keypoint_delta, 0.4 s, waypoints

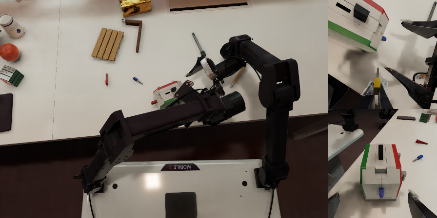R 110 813 376, -87 32 -38, -40 0 92, 86. L 117 778 293, -8 85 53, 65 -36 67, 7. Camera 902, 0 95 33, 100 1 0

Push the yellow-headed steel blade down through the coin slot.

R500500500502500496498500505 L453453551503527451528520452
